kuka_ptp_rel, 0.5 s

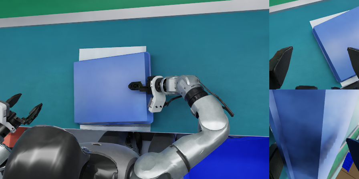R joints -59 -55 70 13 -61 -43 -8, 230 -48 73, 1 76 -65, -6 65 76, 80. L joints 16 39 75 -50 -14 77 -84, 154 286 227, 75 -29 -60, -33 -94 3, 82. Camera 155 -192 850, 8 20 -98, 5 -98 -20

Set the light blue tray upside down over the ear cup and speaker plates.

R: PTP_REL {A1 0.56, A2 2.87, A3 2.22, A4 7.80, A5 -6.53, A6 0.01, A7 -8.11}
R: GRIP(79.9)
L: GRIP(81.8)
